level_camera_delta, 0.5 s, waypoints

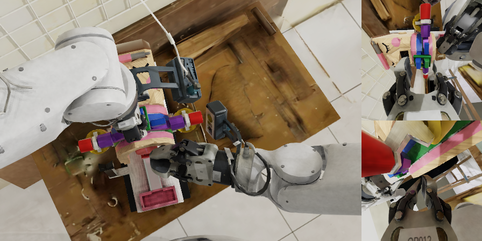R -48 835 159, -96 18 20, 5 85 -52, 0. L -72 787 214, 16 99 5, 23 1 -97, 54. Camera 1114, 0 97 26, 100 0 0

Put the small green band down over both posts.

R503498495501501500500 L493462497500500500501
